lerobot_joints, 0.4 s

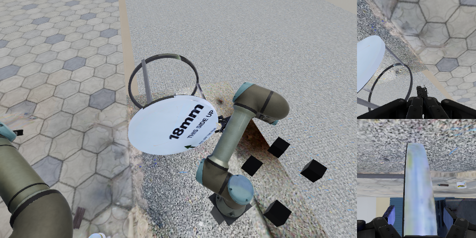R joints 23 -36 88 -75 -50 -163, 453 -531 250, 31 90 -31, -94 33 2, 76. L joints 110 -74 76 -111 -133 64, 644 440 716, 46 -55 -70, 77 64 0, 1. Camera -69 118 1321, 53 -34 -77, -54 -84 0
{"right_j1.pos": 23.3, "right_j2.pos": -36.3, "right_j3.pos": 87.6, "right_j4.pos": -75.5, "right_j5.pos": -50.0, "right_j6.pos": -162.6, "right_grip.pos": 87, "left_j1.pos": 110.4, "left_j2.pos": -73.6, "left_j3.pos": 75.9, "left_j4.pos": -111.2, "left_j5.pos": -132.5, "left_j6.pos": 63.9, "left_grip.pos": 1}

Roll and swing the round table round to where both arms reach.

{"right_j1.pos": 23.5, "right_j2.pos": -37.3, "right_j3.pos": 88.2, "right_j4.pos": -75.1, "right_j5.pos": -49.8, "right_j6.pos": -162.5, "right_grip.pos": 81, "left_j1.pos": 110.4, "left_j2.pos": -73.6, "left_j3.pos": 75.9, "left_j4.pos": -111.2, "left_j5.pos": -132.5, "left_j6.pos": 63.9, "left_grip.pos": 0}
